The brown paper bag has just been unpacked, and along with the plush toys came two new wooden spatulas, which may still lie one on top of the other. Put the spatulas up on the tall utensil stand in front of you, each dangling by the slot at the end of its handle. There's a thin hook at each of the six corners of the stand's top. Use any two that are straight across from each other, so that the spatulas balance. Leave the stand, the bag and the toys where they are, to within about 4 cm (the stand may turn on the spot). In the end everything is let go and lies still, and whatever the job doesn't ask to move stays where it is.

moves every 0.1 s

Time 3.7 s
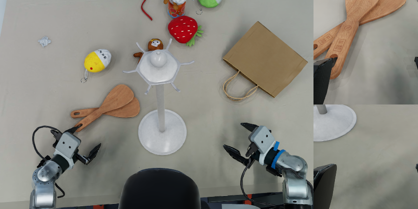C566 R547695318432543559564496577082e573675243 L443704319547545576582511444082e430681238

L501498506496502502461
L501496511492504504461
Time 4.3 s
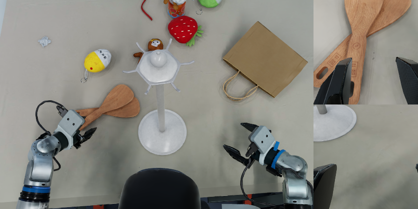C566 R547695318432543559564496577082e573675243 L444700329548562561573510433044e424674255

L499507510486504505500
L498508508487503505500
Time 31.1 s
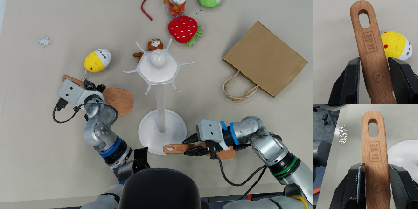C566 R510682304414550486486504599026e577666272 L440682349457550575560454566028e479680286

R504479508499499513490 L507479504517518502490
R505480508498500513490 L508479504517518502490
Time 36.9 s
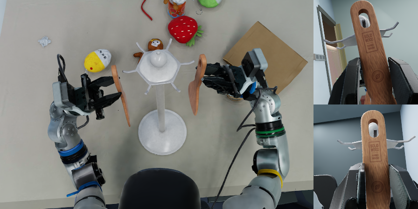C566 R517623327421440485479502598026e563668290 L477625320580440503517519403028e450681284

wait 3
R497499500 L502499500
R495498500 L504498501
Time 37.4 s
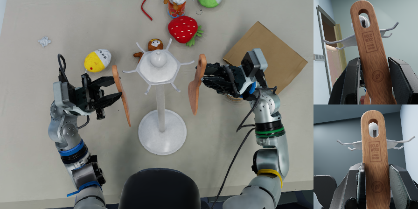C566 R516623327421440485480503598026e563668290 L477624320580440503517519403028e450681284

R491498500 L507498501500501500490
R489498499 L509499502
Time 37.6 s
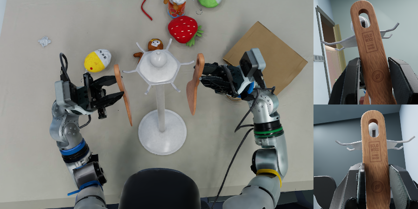C566 R515622327421440486480503598026e563669290 L478624320580440502516519403028e451681284

R487500498 L510501502
R488501498 L510502502
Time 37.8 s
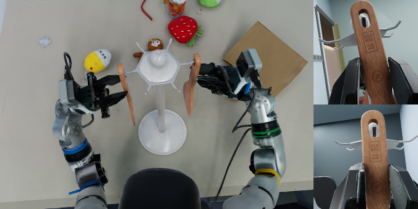C566 R513622326422439485479503598026e562669290 L480624321580440502516518403028e452681285

R491502499 L507501502
R492504499 L506502502
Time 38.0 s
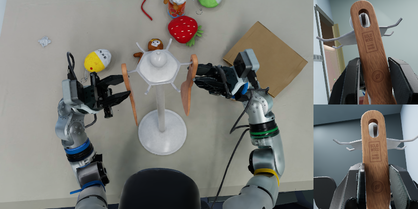C566 R512622326422439485479502598026e561670291 L481624321580440502516518403028e453682285

R491506499 L506503502
R491506499 L505504501
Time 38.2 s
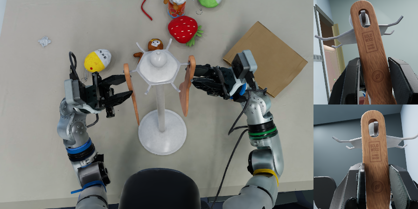C566 R511623326422439485479502598026e561670291 L483625321580440501516518403028e453682285

R493506500 L504504501
R494507500 L503505501
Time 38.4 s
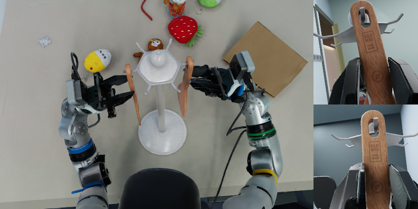C566 R510623326422439485479502598026e561671290 L483625321580440501516519403028e454682285

R496506500 L502504501
R496504500 L501503501
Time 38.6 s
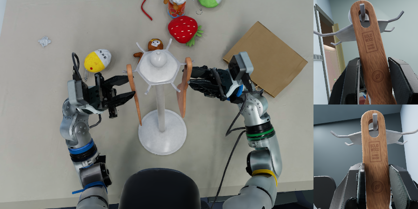C566 R510624326422439485479502598026e560671290 L484626321580440502516518403028e454682284

R497503500 L500502501
R497503500
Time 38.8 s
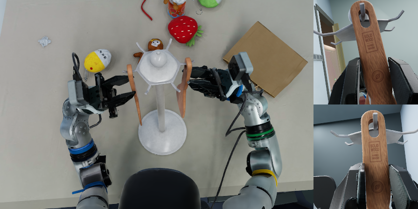C566 R510624326422439485479502598026e560671290 L484626321580440502516519403028e454682284

R498502500
R498502500
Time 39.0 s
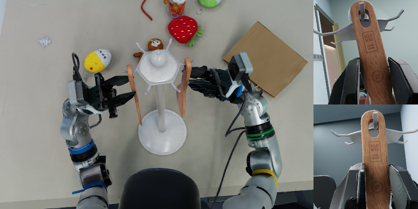C566 R510624326422440485479502598026e560671290 L484626321580440502516519403028e454682284

R498502500
hold
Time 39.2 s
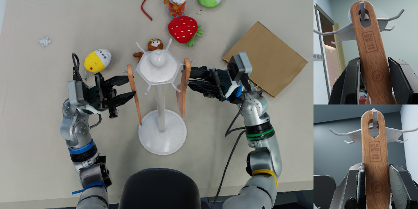C566 R509624326421440485479502598026e560671290 L484626322580440502516519403028e454683284

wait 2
R500500500500500500540 L500500500499500499540
R500500500500500500540 L500500500499500499540
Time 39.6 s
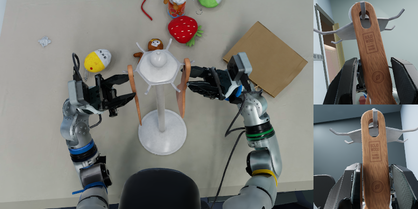C566 R509624326421440485479502598042e560671290 L484626322580440502516518403044e454683284

R501500500500500500540 L499499500500500500540
R501500500500500500530 L499499499500500500529
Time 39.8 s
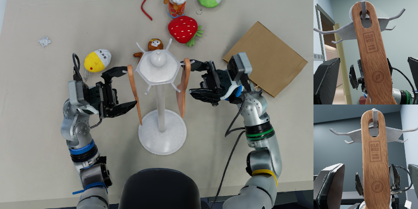C566 R509624326421440485479502598071e560671290 L484626322580440503517518403072e454683284

R514499502500500500516 L486499497500500500514
R524498504500500500506 L476498496500500500506
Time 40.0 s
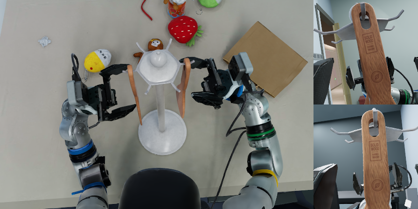C566 R511625326421441485480503598081e561670290 L482626321580440502516518403081e453682284

R528498506 L473498496
R525495504 L476498497
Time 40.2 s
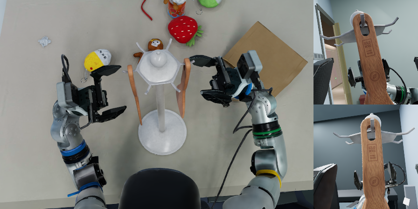C566 R515625327420441485480503598081e563669290 L477626320580440502516518403081e450682284

R521495503 L479498497
R519496502 L482499498
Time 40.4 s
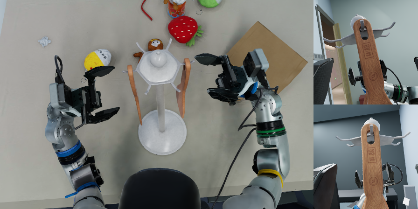C566 R519625328420441485480503598081e564668290 L474625320580440502516518403081e448681283

R516496501 L485499498
R513496501 L487500498
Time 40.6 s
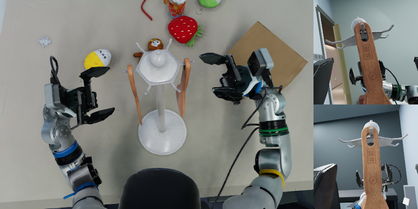C566 R521625328421441485480503598081e564667290 L472625319580440502516518403081e447681283

R512495501 L488500499
R511496501 L489500499
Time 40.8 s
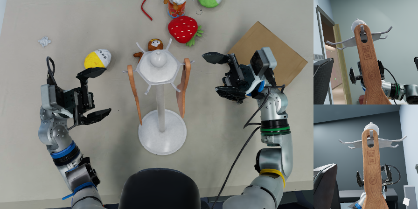C566 R522625329421441485479503598081e565666290 L471625319580440502516518403081e446681283

R512496501 L489499499
R511496500 L490499499
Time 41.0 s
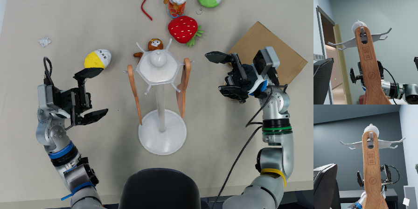C566 R524624329421441485479503598081e565666290 L469625319580440502516518403081e445680282

R508496500 L493500499e491498496
R504497499 L495500500e493499496
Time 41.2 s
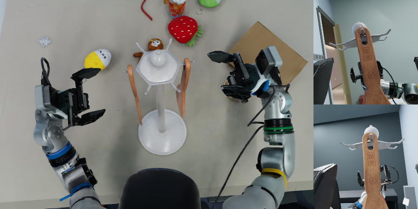C566 R525624329421441485479503598081e565665290 L468625318580440502516518403081e444680282

R503497499 L498500500
R502497499
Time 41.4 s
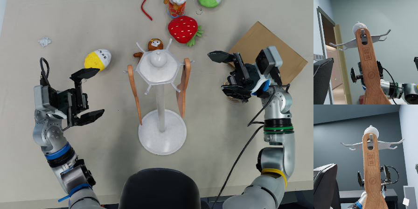C566 R525624329421441485479503598081e565665290 L468625318580440502516518403081e444680282

R502497499
R502497499
R502497499
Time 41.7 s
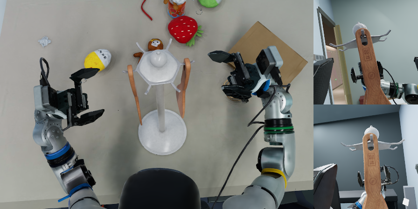C566 R525624329421440485480503598081e565665290 L467625318580439502517518403081e444680282

R502498500
hold
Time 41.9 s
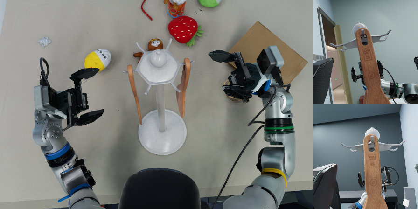C566 R525624329421440485479502598081e565665290 L467625318580439502517518403081e444680282

hold
hold
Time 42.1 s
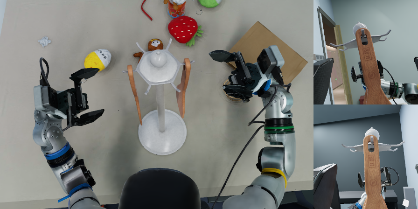C566 R526624329421440485480502598081e565665290 L467625319580440502517518403081e444680281

hold
hold
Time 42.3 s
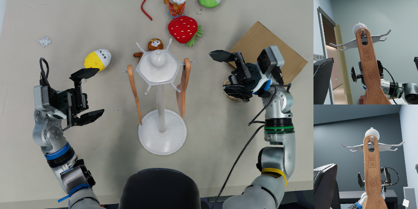C566 R526624329421440485479502598081e565665290 L467625319580440502517518403081e444680281

hold
hold
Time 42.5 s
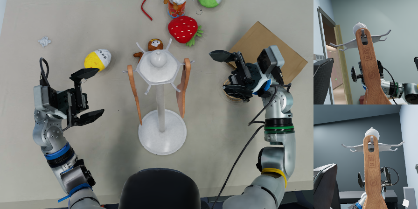C566 R526624329421440485480502598081e565665290 L467625319580440502517518403081e444680281

hold
hold
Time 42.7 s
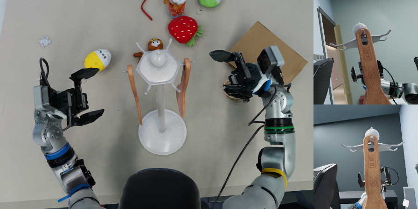C566 R526624329421440485480502598081e565665290 L467625319580440502517518403081e444680281

hold
hold
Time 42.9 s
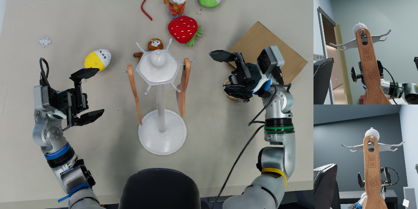C566 R526624329421440485480502598081e565665290 L467625319580440502517518403081e444680281

hold
hold
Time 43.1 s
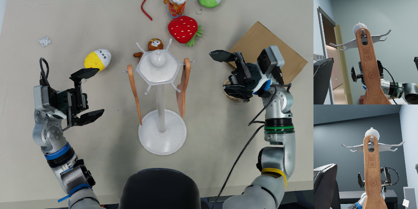C566 R526624329421440485480502598081e565665290 L467625319580440502517518403081e444680281

done
